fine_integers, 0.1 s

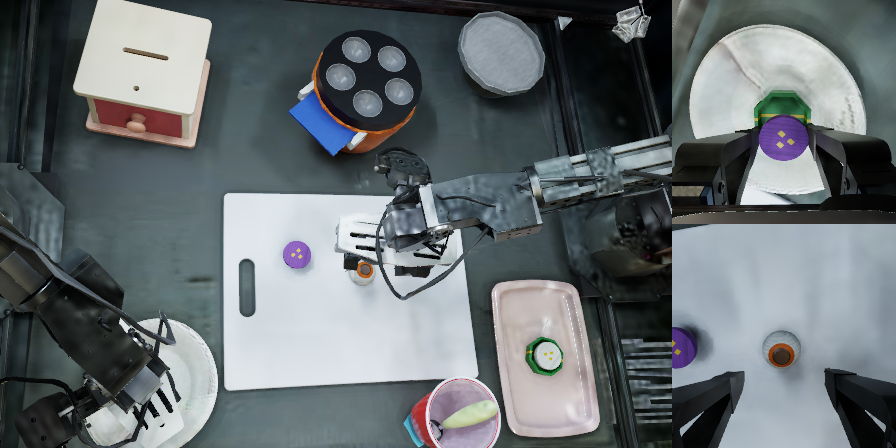R -51 -39 63, 0 0 -100, -15 -99 0, 61. L -189 257 48, -1 -2 -100, 85 53 -2, 37. Camera -249 213 854, 30 -24 -92, -7 -97 23
-5096,-3900,6284,31327,-2343,-20,6145,-18855,25670,4836,-15239,-27454,311,3659

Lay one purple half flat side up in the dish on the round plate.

-4818,-3353,5525,31448,-2581,-42,6158,-18879,26056,4322,-15253,-27464,13,2578
